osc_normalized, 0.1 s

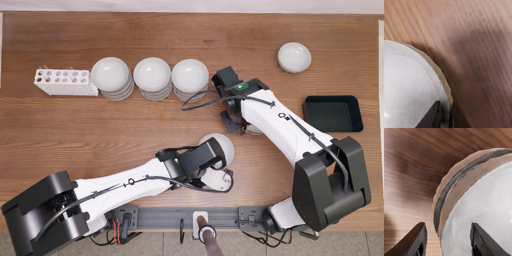R 292 -168 74, 12 -27 -95, 40 -87 30, 37. L 149 -60 48, 12 -42 -90, -88 38 -29, 10. Camera 59 -4 785, 28 -1 -96, 1 -100 1

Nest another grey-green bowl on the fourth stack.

[-0.003, 0.015, 0.076, 0.003, 0.001, 0.024, 0.22, 0.000, 0.000, 0.000, 0.000, 0.000, 0.000, 1.00]
